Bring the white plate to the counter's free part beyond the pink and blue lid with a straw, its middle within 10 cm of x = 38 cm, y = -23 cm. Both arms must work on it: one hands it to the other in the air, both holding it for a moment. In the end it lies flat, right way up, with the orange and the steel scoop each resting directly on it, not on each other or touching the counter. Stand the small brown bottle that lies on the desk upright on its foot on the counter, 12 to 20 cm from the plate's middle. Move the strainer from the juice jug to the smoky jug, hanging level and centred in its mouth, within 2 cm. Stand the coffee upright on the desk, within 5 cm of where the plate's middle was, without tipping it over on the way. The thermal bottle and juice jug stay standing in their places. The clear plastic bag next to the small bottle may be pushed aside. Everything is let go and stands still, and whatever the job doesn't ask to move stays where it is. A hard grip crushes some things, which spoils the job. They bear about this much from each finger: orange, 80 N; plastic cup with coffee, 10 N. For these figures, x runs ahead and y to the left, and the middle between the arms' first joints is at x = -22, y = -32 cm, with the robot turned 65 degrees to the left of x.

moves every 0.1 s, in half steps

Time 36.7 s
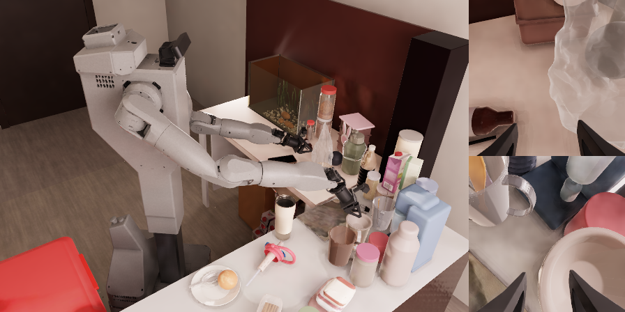C534 R631799578563575481488485402035e492737570 L606821739589544512513500401050e450777733

R500502502500500500492 L502486496513514511494
R500502500500500500492 L486478534520522516500
R500500502500500500492 L481466561522524518500
R500500502500500500492 L477470567524522517500
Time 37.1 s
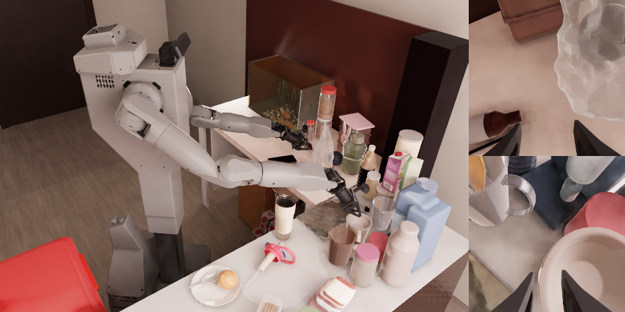C534 R631799578563575481488485402023e492737570 L604818744584554504497512401046e450773743

R500500502500500500492 L475474551524524517500
R500500502500500500492 L475478543522526520500
R500500500500500500492 L475478545522526520500
R500500500500500500495 L479474547524526519500
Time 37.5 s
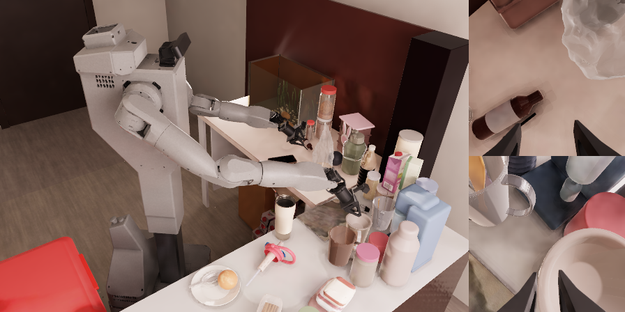C534 R631799578563575481488485402019e492737570 L597816750575566497475524406046e450764759

R500492500500500500495 L489472547524524517500
R500484500500500500506 L501470542522524516500
R500470500e502488478 L509478529522524516500
R500462496e501486472 L513486525522524518500
